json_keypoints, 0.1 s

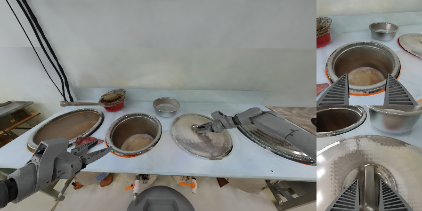R 550 -305 52, 37 59 -72, 85 -53 0, 42. L 306 302 196, 80 -30 -53, -35 -94 0, 84. Base. Camera 49 24 605, 84 0 -55, 1 -100 0
{"right": {"points": [506.0, -375.6, 138.4, 523.8, -288.6, 51.9, 576.3, -321.5, 51.9]}, "left": {"points": [210.9, 337.8, 258.9, 288.2, 253.3, 195.8, 324.5, 350.9, 195.4]}, "base": [0.0, 0.0, 0.000]}

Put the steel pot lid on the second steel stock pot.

{"right": {"points": [508.7, -372.5, 133.5, 544.3, -296.6, 47.1, 561.2, -307.2, 47.1]}, "left": {"points": [211.0, 337.8, 258.8, 287.9, 252.2, 195.6, 325.0, 351.9, 195.2]}}
